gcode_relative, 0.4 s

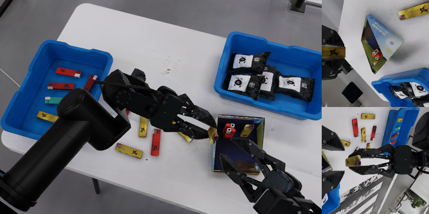R 382 1 205, 56 72 -41, 78 -31 54, 42. L 429 64 177, 13 -81 -58, 74 -31 59, 23. Camera 126 82 874, 42 14 -90, 31 -95 0

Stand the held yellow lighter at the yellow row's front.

T1 G91 G1 X11.1 Y17.7 Z-5.0 A-0.5 B-1.6 C2.5 S42.3
T2 G91 G1 X-4.1 Y-18.3 Z-4.2 A-3.0 B2.1 C0.4 S11.7
